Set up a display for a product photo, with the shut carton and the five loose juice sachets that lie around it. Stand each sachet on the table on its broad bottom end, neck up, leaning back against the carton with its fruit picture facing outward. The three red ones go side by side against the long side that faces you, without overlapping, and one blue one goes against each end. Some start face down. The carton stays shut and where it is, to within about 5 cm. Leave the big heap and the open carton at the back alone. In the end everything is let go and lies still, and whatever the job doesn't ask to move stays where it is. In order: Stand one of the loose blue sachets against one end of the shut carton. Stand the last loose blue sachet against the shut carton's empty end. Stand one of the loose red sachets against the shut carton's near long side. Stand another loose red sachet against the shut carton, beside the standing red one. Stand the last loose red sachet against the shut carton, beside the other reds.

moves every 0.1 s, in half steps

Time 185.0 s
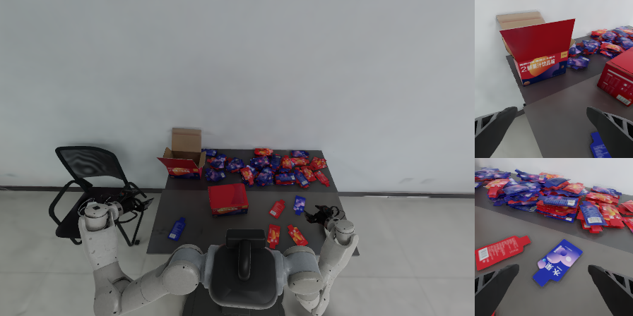C551 R615764373470560575592499538083e590752266 L388732371540558571588499452083e403716259

L504522496496498502500e505504492
L517580481486492505500e518516471
L542648455475488508500e536528445
L568682429469486510500e554530424
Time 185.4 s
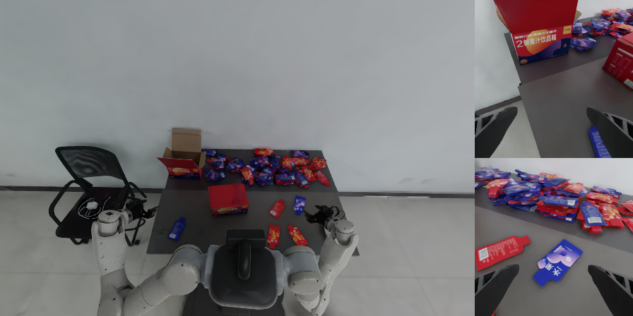C551 R615764373470560575592499538083e590752266 L393753365531568566591498460083e408719251

L591680411469486512500e567524413
L606652402473488512500e573512411
L605610408479490510500e572500419
L588568429487492509500e561494436
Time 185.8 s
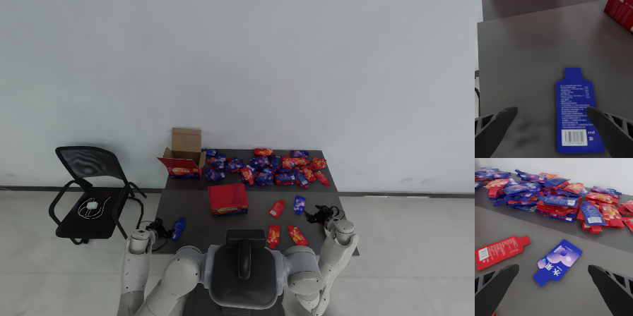C551 R615764373470560575592499538083e590752266 L410781347519581556595499469083e421722236

L557532458494496506500e539494461
L525508484e515496485
L506500496
hold
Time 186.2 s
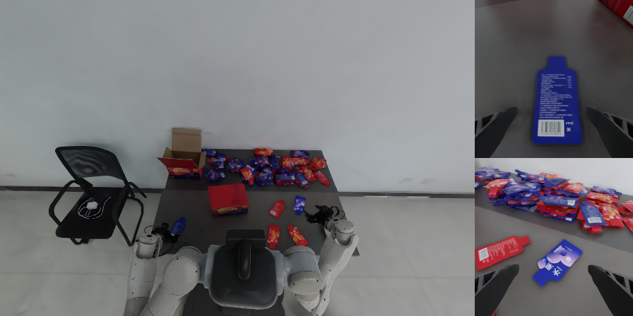C551 R615764373470560575592499538083e590752266 L417785342516582554596500471083e425721231

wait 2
L504510500
L508520503
L510522505
L510520505
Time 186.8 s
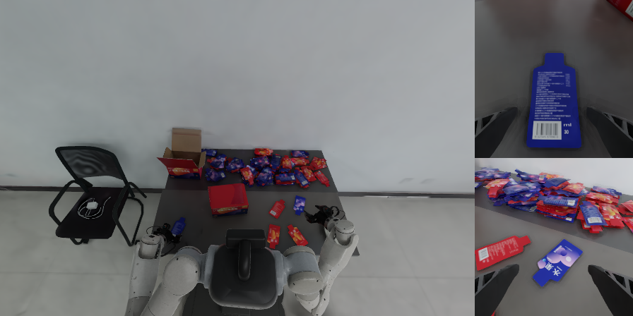C551 R615764373470560575592499538083e590752266 L418788342516583554596501471083e426722232

L506522506
L503526508
L502522506
L502514506
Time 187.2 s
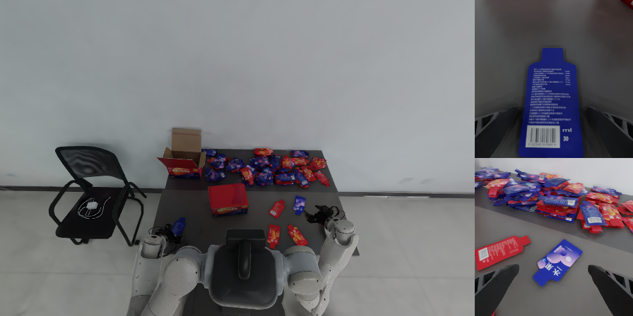C551 R615764373470560575592499538083e590752266 L419793343516583554596500471083e426724233

L500506504502500500460
L500502502502500500460
L500502500500500500460e494494502
L500502500500500500460e492494501
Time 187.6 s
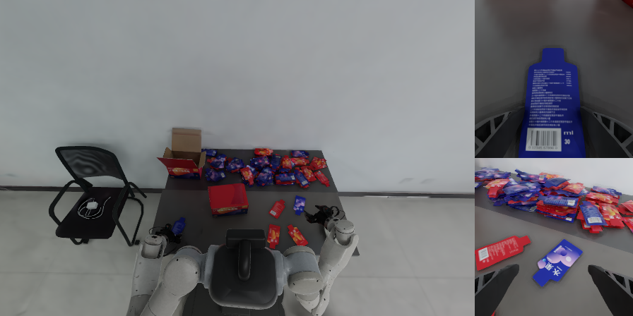C551 R615764373470560575592499538083e590752266 L419793344516582555596501471064e426724233

L502502500500500498460
L502502500500500498460
L500482498
L500462498
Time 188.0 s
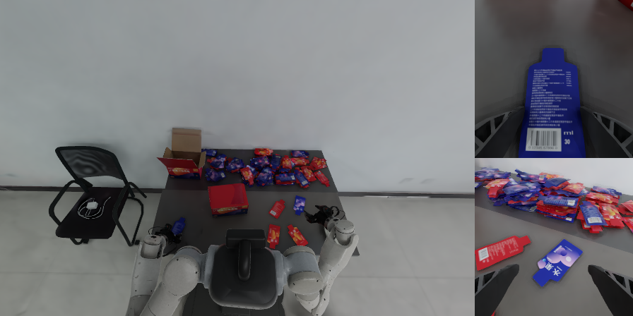C551 R615764373470560575592499538083e590752266 L419792343516582554596500471064e425724233

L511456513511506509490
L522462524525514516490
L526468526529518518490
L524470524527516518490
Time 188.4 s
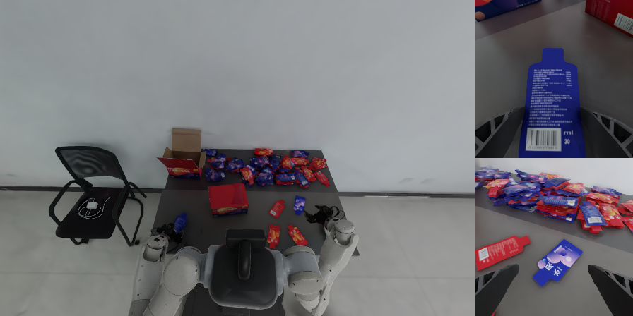C551 R615764373470560575592499538083e590752266 L422784347513575565592514464064e428721229

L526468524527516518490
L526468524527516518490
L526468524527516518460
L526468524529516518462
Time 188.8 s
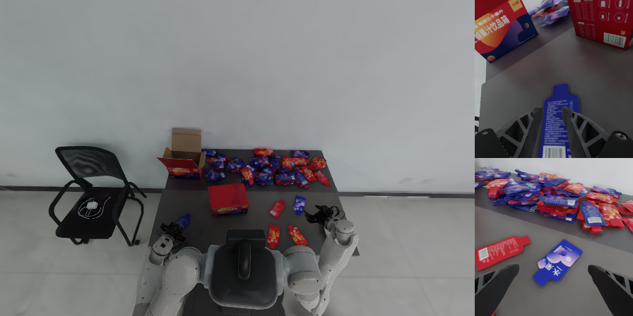C551 R615764373470560575592499538083e590752266 L427777353512561579583538458015e431720226

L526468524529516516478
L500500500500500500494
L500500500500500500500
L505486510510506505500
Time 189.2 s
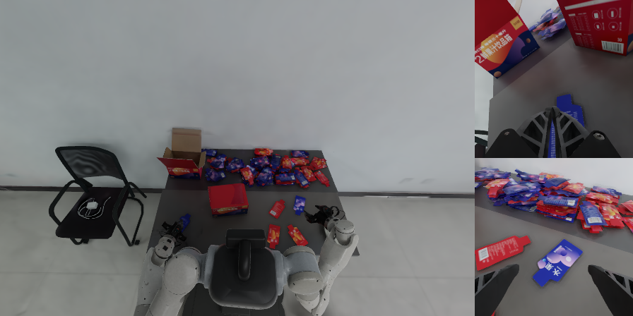C551 R615764373470560575592499538083e590752266 L429774355512555582579545458000e432719226

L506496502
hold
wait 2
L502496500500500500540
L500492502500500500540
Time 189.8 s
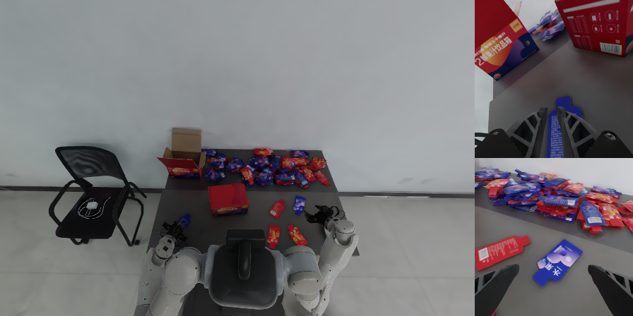C551 R615764373470560575592499538083e590752266 L429774355513555583578546458022e432719226

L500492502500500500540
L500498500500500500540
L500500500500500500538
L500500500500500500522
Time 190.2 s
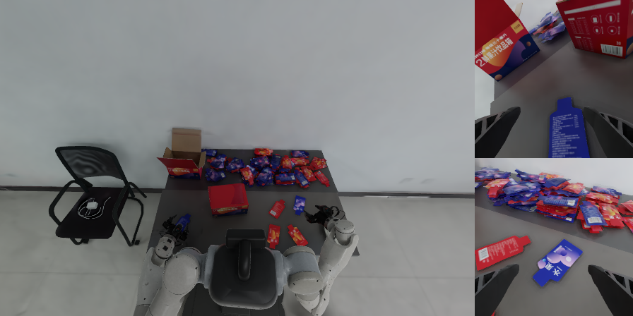C551 R615764373470560575592499538083e590752266 L429773356513555583578546458076e431719226

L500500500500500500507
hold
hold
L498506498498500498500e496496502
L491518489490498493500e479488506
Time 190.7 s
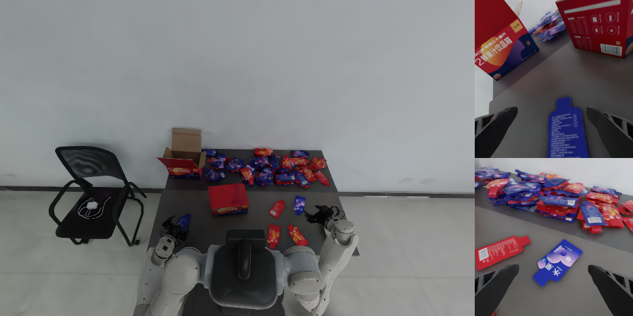C551 R615764373470560575592499538083e590752266 L429774355514556582579544457082e430718226

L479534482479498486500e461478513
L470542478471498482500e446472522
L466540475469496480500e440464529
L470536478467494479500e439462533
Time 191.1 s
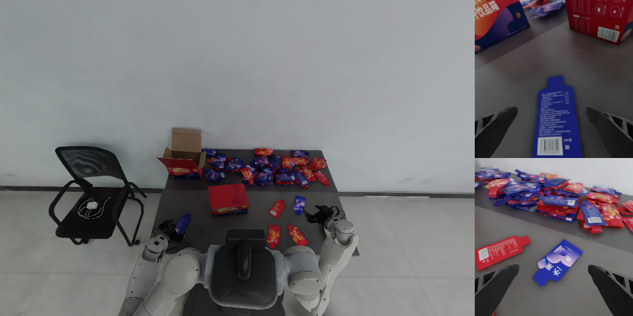C551 R615764373470560575592499538083e590752266 L424782351521569569585521453082e419712231

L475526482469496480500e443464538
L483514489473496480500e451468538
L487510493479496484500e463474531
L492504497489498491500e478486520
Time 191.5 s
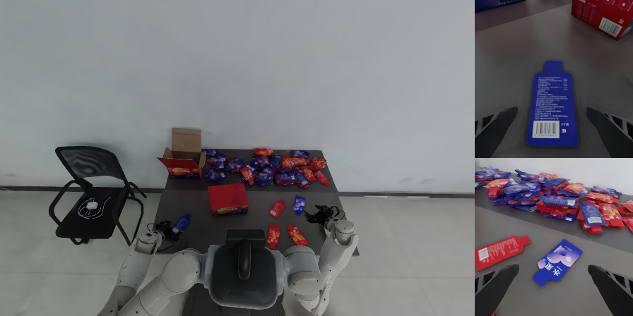C551 R615764373470560575592499538083e590752266 L421785348530576558588501453082e410706238

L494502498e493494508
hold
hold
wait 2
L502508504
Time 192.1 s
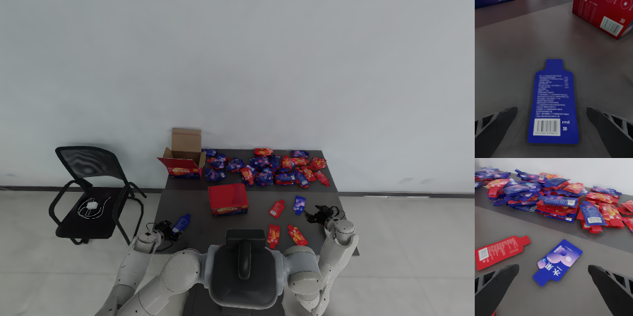C551 R615764373470560575592499538083e590752266 L421785348530577557588500453082e409706239

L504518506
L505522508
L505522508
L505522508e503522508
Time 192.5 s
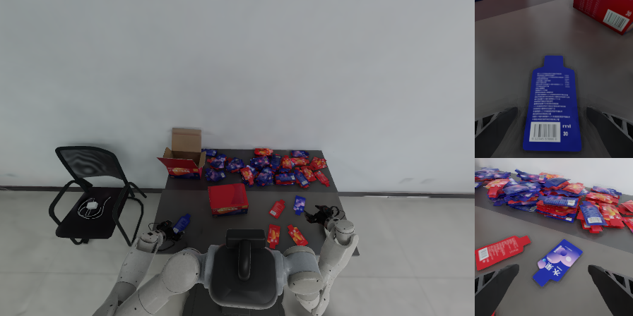C551 R615764373470560575592499538083e590752266 L422790350530577557588500453082e408707241

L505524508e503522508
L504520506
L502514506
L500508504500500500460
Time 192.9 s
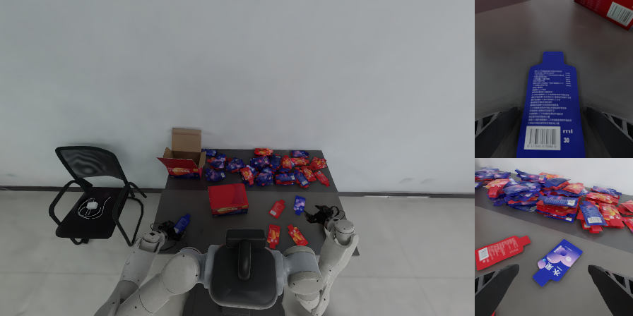C551 R615764373470560575592499538083e590752266 L423793351530577556588500453082e408710243

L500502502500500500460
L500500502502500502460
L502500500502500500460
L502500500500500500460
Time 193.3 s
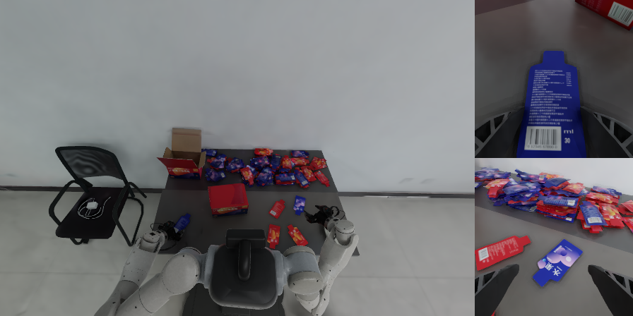C551 R615764373470560575592499538083e590752266 L422793351530577557588500453064e408710243

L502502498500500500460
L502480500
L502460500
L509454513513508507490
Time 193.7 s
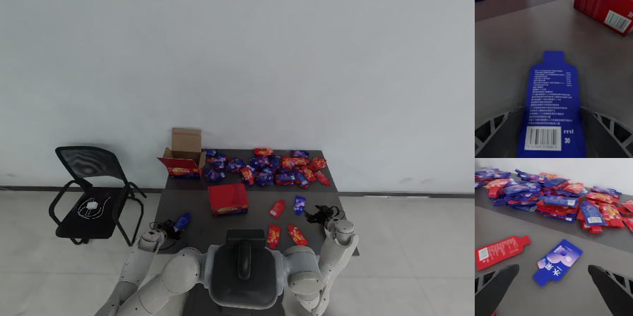C551 R615764373470560575592499538083e590752266 L423789351530576558588502452064e409709241

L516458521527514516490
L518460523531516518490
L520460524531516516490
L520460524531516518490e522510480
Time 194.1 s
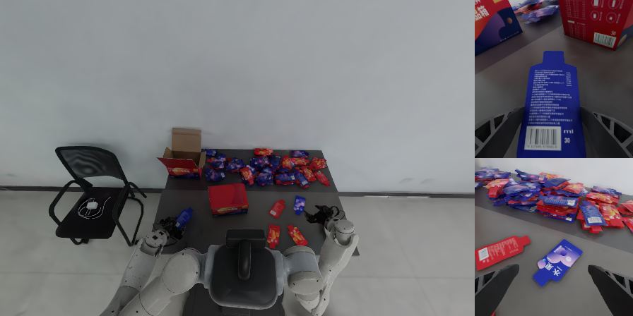C551 R615764373470560575592499538083e590752266 L427780356528566570580525445064e411708237

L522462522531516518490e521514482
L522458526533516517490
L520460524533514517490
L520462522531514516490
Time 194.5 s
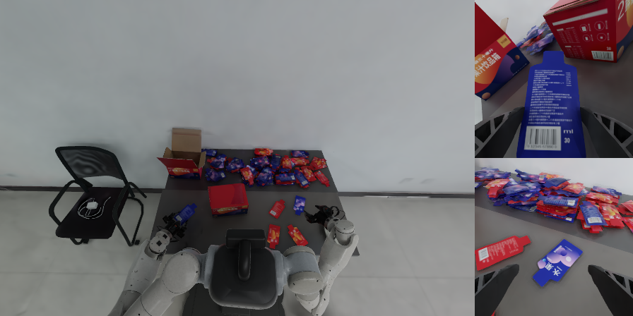C551 R615764373470560575592499538083e590752266 L431772361529551581568548445064e414710235

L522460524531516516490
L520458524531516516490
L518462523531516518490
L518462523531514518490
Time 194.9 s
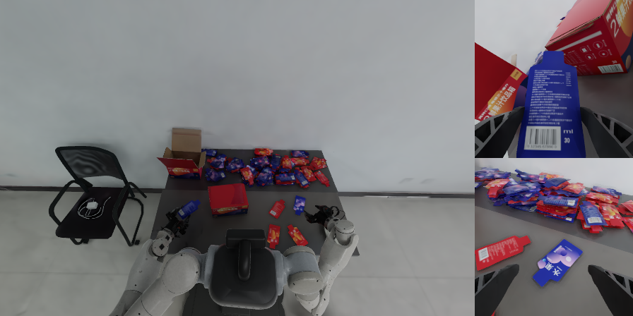C551 R615764373470560575592499538083e590752266 L435764366533536587553569451064e415712236

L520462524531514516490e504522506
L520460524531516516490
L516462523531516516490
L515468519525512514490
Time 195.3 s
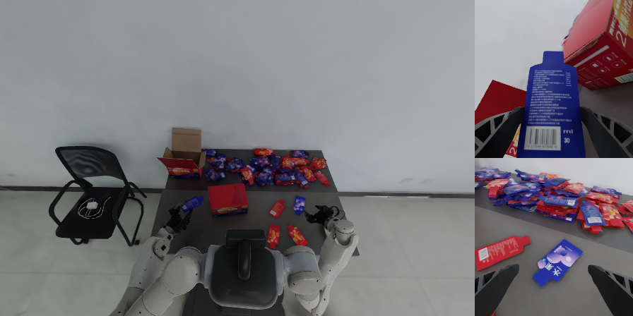C551 R615764373470560575592499538083e590752266 L440756371540521589539584463064e415716238

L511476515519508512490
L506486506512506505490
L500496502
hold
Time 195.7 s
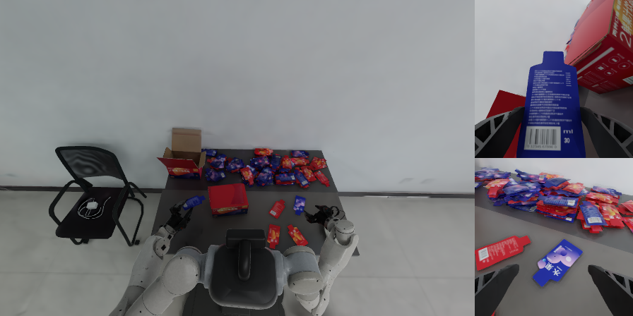C551 R615764373470560575592499538083e590752266 L441754372542516589535588467064e414717239

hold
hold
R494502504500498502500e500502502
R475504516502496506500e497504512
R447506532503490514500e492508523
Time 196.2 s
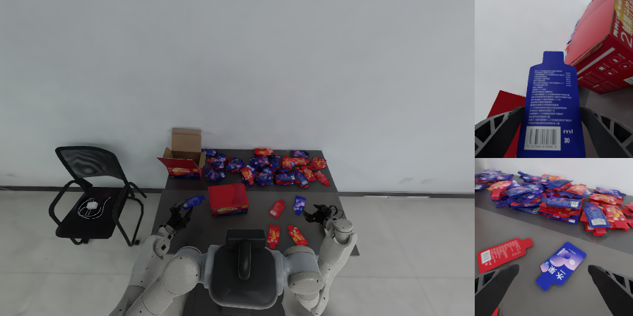C551 R613765374468559574592500539083e590752267 L441753372542516589535588468064e414717239

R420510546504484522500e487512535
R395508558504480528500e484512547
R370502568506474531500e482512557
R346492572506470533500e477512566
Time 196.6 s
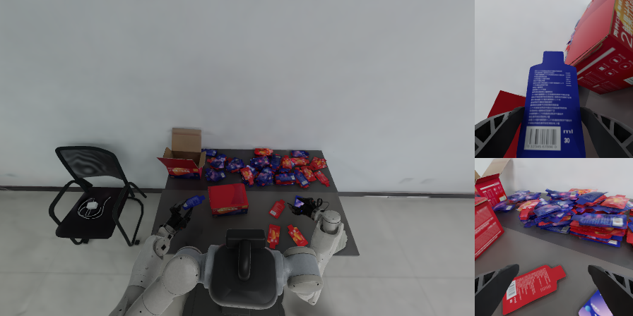C551 R592766385448549570584515552083e587755276 L441753372542516589535588468064e414717239

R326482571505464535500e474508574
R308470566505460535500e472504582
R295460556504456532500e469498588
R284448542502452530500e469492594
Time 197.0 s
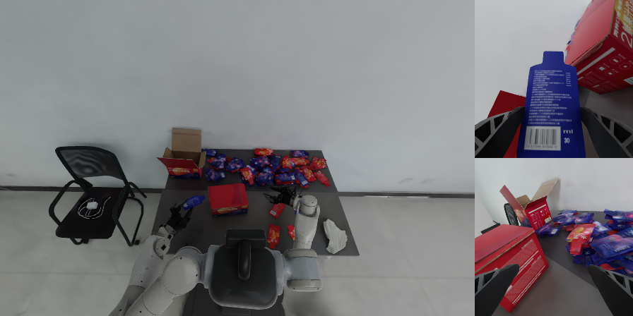C551 R553760398420530552560532574083e581756292 L441753372542516589535588468064e414717239

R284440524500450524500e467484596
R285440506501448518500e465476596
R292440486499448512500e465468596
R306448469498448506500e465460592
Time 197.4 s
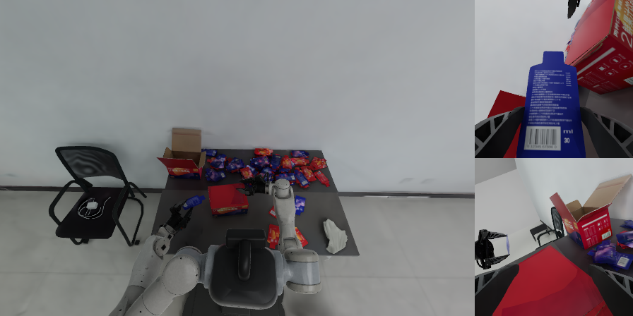C551 R508748400403517519524539589083e574751311 L441753372542516589535588468064e414717239

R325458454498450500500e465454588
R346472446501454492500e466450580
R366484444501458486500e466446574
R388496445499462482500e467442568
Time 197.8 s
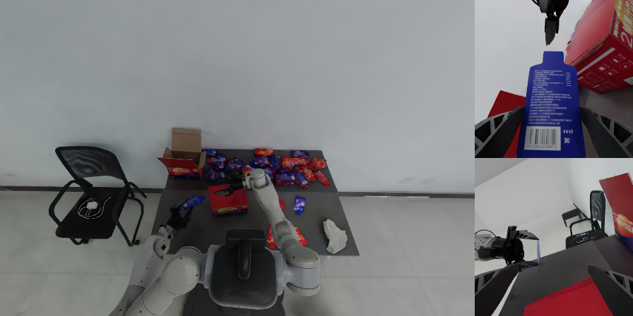C551 R473741387404521481491540591083e567740329 L441753372542516589535588468064e414717239

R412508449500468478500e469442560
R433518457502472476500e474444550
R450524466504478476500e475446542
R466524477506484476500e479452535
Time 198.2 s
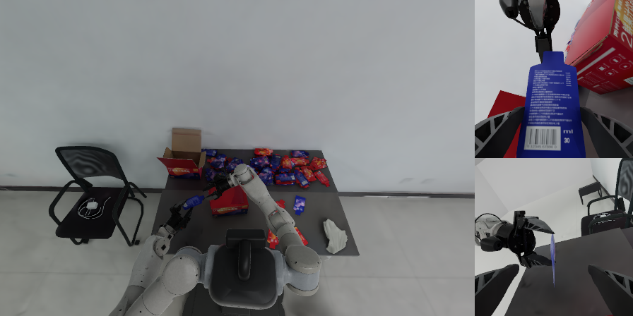C551 R460744379413534466481541589083e561730339 L441753372542516589535588468064e414717239

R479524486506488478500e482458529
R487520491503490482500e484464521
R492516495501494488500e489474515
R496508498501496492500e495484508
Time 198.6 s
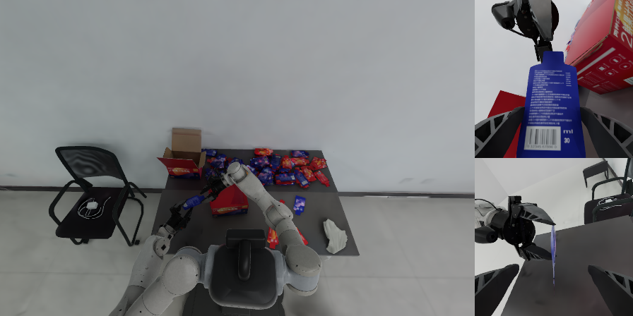C551 R457748377420546460480542589083e558723343 L441753372542516589535588468064e414717239

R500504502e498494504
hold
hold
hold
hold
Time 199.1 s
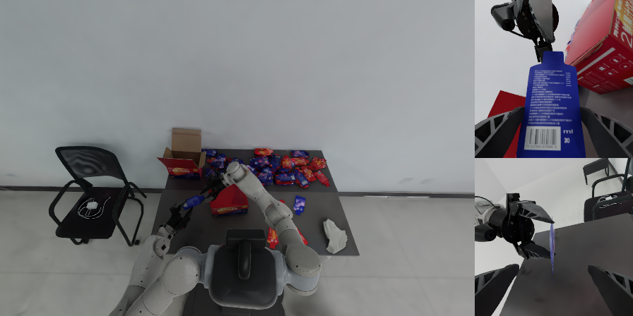C551 R457749377421547460480542589083e558722344 L441753372542516589535588468064e414717239

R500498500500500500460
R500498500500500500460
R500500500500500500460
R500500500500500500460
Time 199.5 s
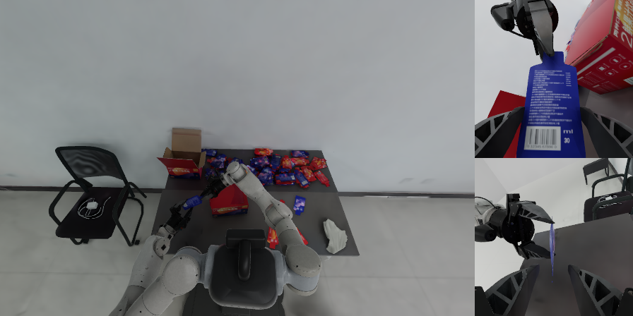C551 R457749377421547460480542589028e558722344 L441753372542516589535588468064e414717239

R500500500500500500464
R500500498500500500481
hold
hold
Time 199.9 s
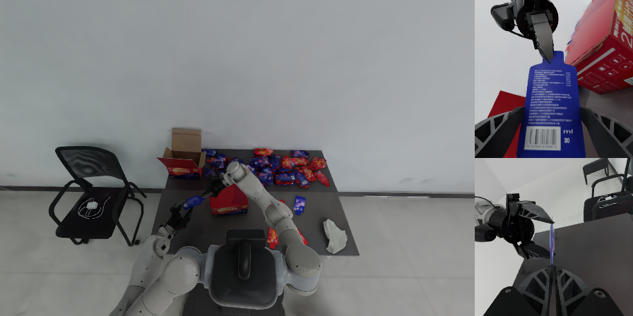C551 R457748377421547460480542589002e558722344 L441753372543516589535588468064e414717239

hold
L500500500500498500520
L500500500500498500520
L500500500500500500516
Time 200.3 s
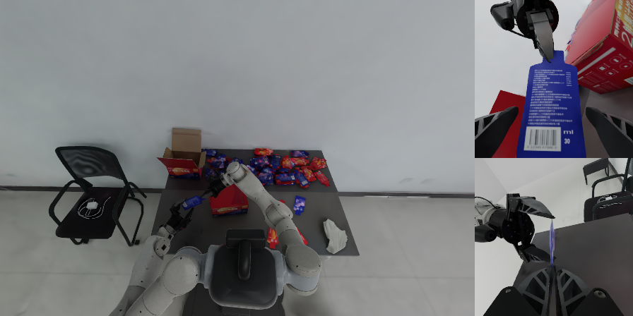C551 R457749377421547460480542589002e558722343 L441753372542516589535588468081e415717239

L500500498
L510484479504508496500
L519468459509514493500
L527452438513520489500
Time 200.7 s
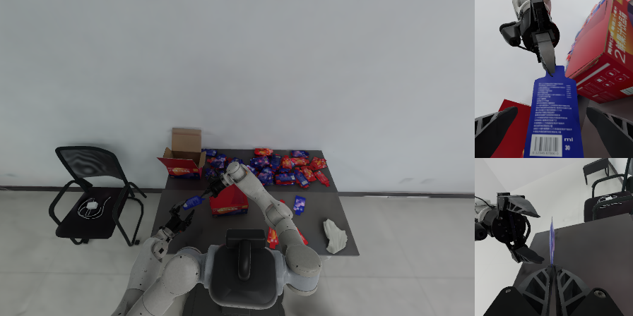C551 R457748377421547460480542589002e558722343 L444748366550510586536588469082e416715236

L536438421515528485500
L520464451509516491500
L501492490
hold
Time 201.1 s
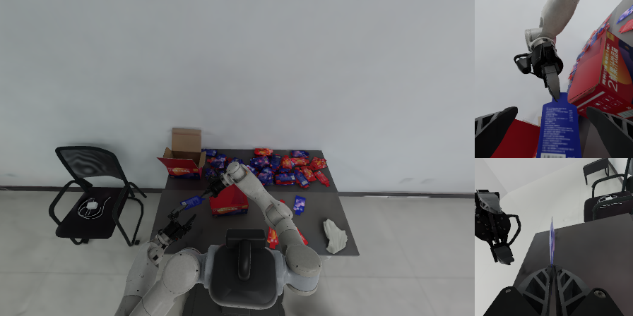C551 R457748377421547460480542589002e558722344 L447742358558503581537588470082e418712232

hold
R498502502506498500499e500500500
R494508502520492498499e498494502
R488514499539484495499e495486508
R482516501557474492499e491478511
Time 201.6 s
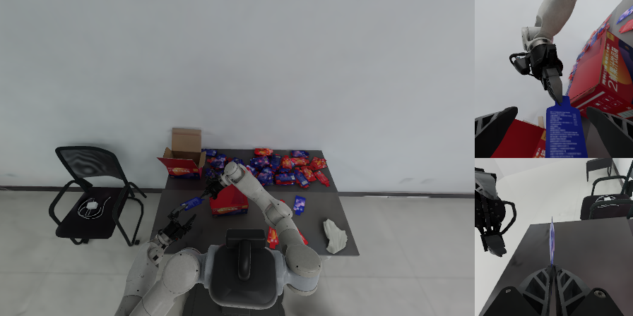C551 R456751377424554463475529593002e558721344 L447742358558503581537588470082e418712232

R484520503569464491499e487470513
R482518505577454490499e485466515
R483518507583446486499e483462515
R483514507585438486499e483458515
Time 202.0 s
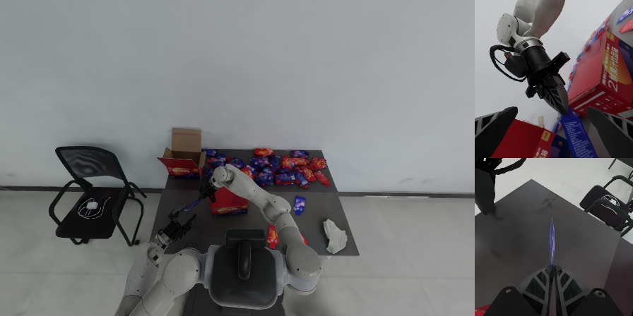C551 R453756379442579481441475577002e554714347 L447742358558503581537588470082e418712232

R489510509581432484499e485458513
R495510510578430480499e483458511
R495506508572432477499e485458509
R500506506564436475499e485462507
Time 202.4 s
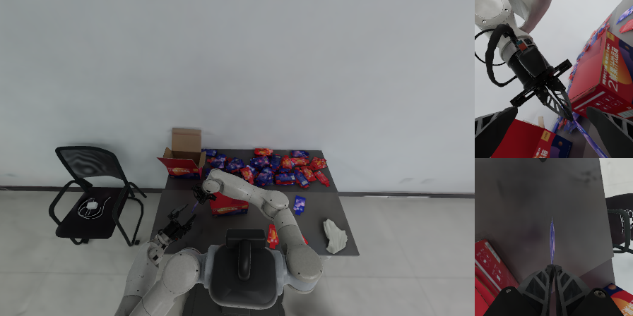C551 R452759381458591501412459525002e552706349 L447742358558503581537588470082e418712232

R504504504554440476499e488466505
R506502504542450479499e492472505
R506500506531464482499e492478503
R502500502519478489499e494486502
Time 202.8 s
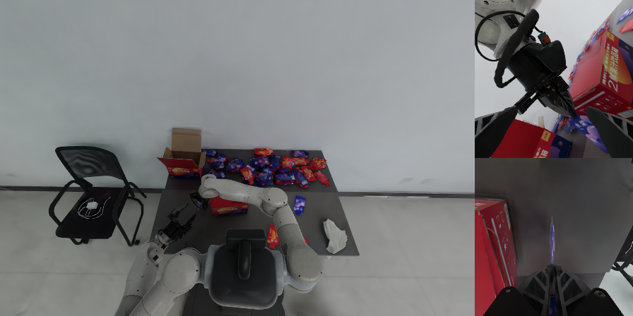C551 R454760382469593518406473479002e550701350 L447742358558503581537588470082e418712232

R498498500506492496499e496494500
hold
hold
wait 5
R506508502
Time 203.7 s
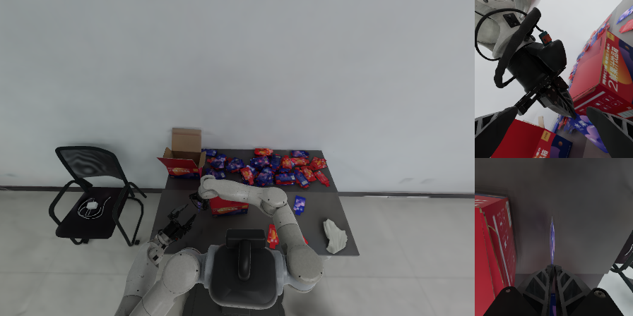C551 R453759382470593519406475475002e550700350 L447742358558503581537588470082e418712232

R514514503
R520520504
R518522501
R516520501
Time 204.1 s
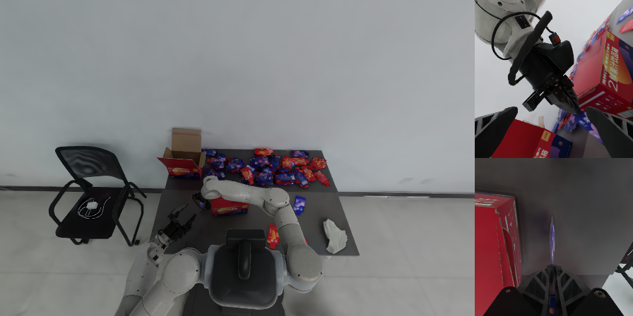C551 R457763383470593520406475475002e553701351 L447742358558503581537588470082e418712232

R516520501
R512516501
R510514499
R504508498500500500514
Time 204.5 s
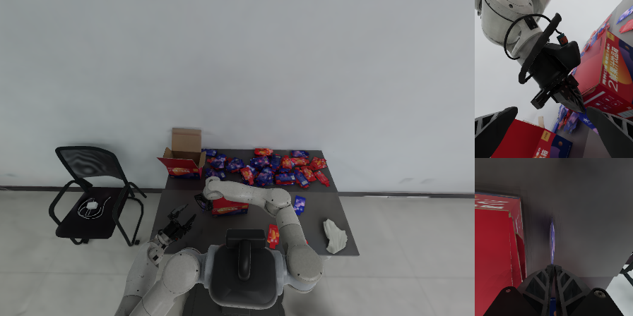C551 R459765384470593520406475475003e555702351 L447742358558503581537588470082e418712232

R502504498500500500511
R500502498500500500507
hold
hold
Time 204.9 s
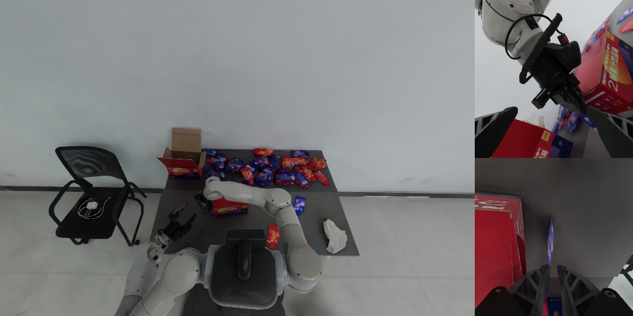C551 R459765384470593520406475475012e555703351 L447742358558503581537588470082e418712232

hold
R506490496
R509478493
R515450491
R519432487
